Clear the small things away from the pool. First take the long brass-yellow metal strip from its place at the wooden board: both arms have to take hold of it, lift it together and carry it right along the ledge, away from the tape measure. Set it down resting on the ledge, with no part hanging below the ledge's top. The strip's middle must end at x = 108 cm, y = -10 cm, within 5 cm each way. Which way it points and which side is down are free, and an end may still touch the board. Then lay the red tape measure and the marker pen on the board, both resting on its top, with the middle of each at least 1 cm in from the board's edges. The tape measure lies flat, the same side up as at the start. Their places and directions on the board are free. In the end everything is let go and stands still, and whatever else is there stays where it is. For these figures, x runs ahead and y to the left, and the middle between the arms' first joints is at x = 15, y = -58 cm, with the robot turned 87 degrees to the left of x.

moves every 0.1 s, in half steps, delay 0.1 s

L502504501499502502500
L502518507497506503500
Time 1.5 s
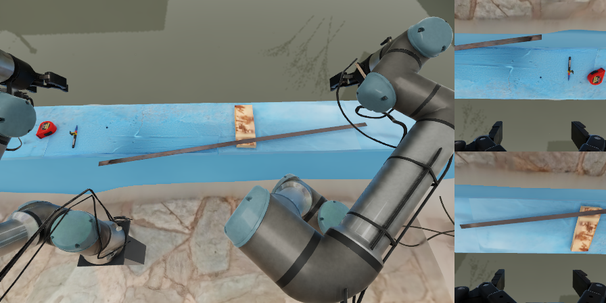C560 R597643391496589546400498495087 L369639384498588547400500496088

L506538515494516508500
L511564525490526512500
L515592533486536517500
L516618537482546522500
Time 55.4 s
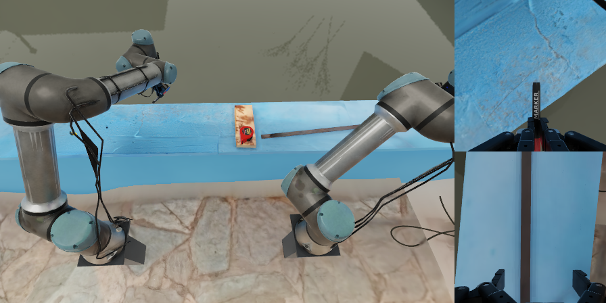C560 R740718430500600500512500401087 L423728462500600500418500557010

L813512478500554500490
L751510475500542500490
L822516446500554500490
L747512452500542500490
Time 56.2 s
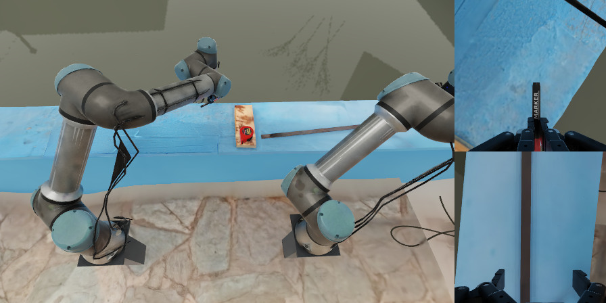C560 R740718430500600500512500401087 L486731454500600500445500583010

L707514409500538500490
L695512404500536500490
L666510414500530500490
L620508436500522500490
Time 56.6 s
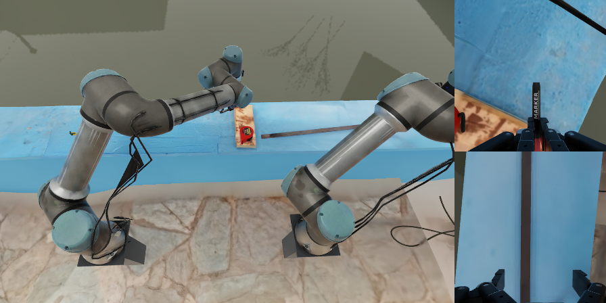C560 R740718430500600500512500401087 L510733444500600500458500591010

L574504457500514500490
L540502476500508500490
L520500488
L511500493
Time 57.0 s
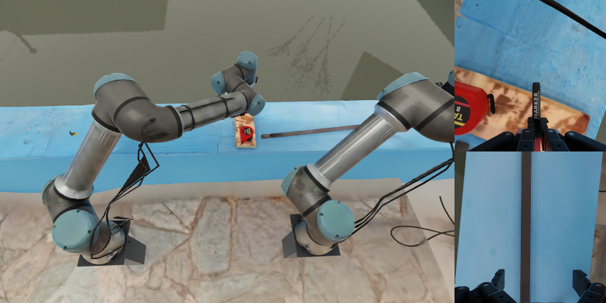C560 R740718430500600500512500401087 L522734438500600500465500594010

L505498497
L504498498
hold
hold
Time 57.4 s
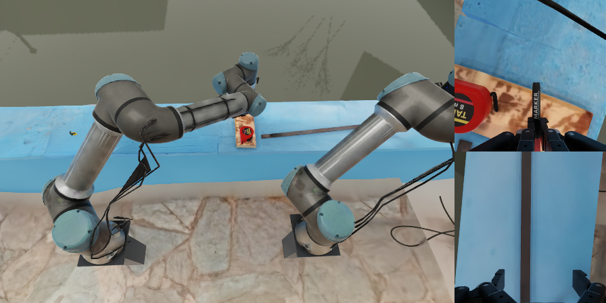C560 R740718430500600500512500401087 L523734437500600500465500594010

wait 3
L499512502
L499524502
L499536502
L497542500
L497538500
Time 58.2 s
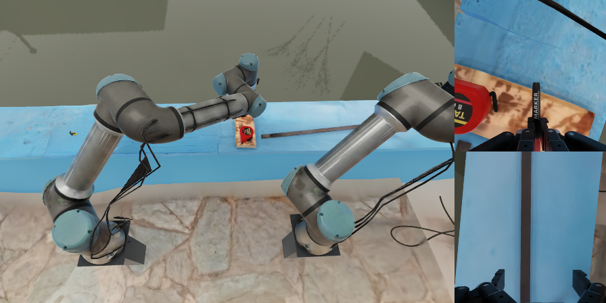C560 R740718430500600500512500401087 L523736437500600500465500594010

L497532500
L497522500
L499514502
L499508502500498500520
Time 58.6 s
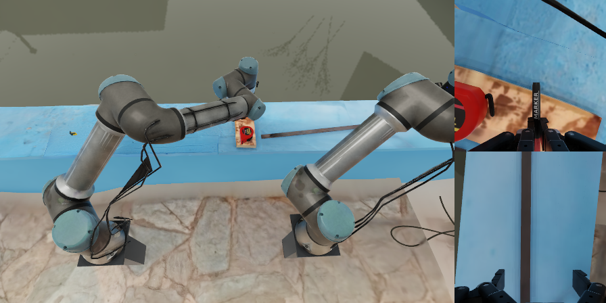C560 R740718430500600500512500401087 L523739437500600500465500594010

L499504502500498500520
L499502502500498500520
L499500502500500500520
L499488502500500500512
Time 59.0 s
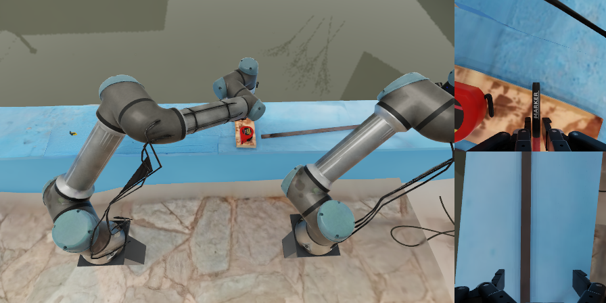C560 R740718430500600500512500401087 L523740437500600500465500594030

L499476502
L500446500
L500418500
L492376494
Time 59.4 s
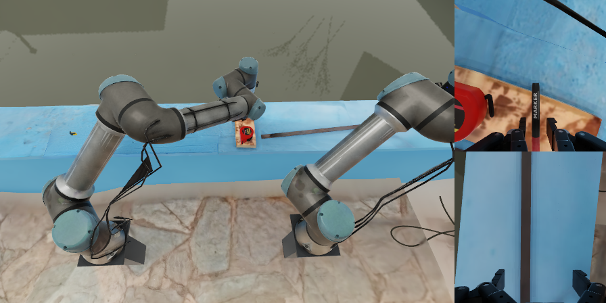C560 R740718430500600500512500401087 L523737437499600499465500594030

L482348488
L482372488
L485404490
L491440492
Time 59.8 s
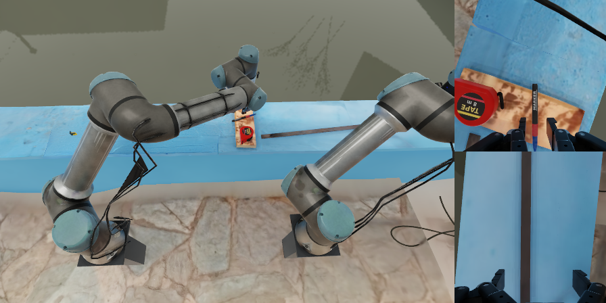C560 R740718430500600500512500401087 L521724436499600499465500594030

L495466496
L498482499
L500496500
L502504501
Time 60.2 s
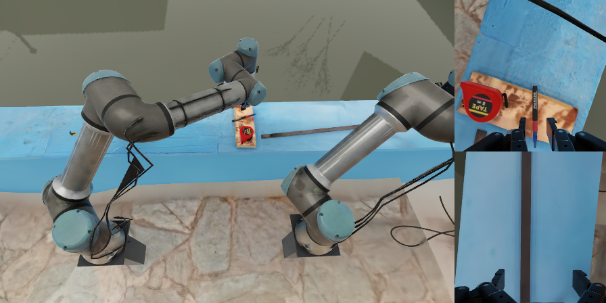C560 R740718430500600500512500401087 L520717435500600499465500594030

L502510501
L502510501
L502510501
L500512500
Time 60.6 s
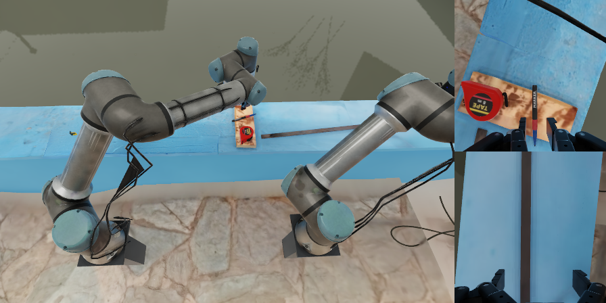C560 R740718430500600500512500401087 L520717435500600500465500594030

L500510500
L500508500
hold
hold
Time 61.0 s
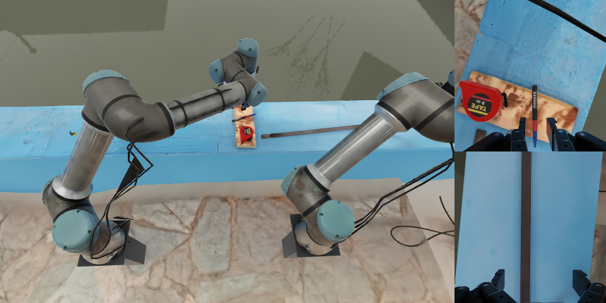C560 R740718430500600500512500401087 L520718435500600500465500594030

hold
L500496500
L500496500
hold
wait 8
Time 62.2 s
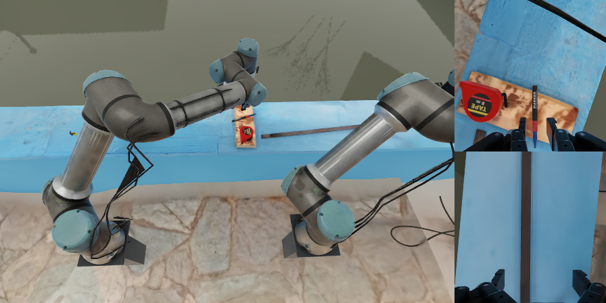C560 R740718430500600500512500401087 L520718435500600499465500594030

hold
hold
hold
hold
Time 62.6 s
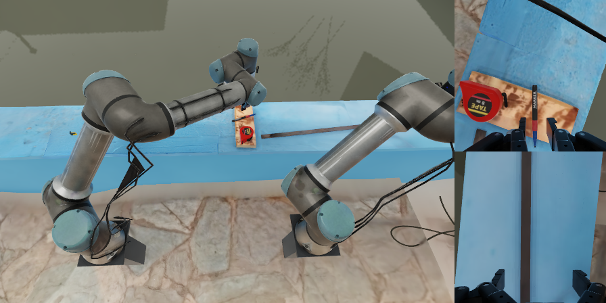C560 R740718430500600500512500401087 L520718435500600500465500594030

hold
